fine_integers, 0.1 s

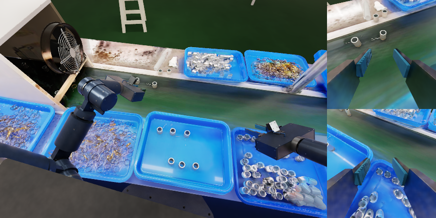R 497 -265 110, 56 43 -71, 61 -80 0, 43. L 606 253 74, 66 -25 -71, -36 -93 0, 42. Base. Head 14 57. Camera 152 21 675, 52 12 -85, 25 -97 1
49688,-26525,10971,-25511,-8589,-10567,4308,60644,25310,7398,27352,-5083,11229,4184,0,0,0,2506,10001

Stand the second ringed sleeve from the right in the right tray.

49703,-26541,10957,-25515,-8586,-10562,4284,63370,29523,7353,27943,-3728,11452,4264,-2,-1,3,2505,10001
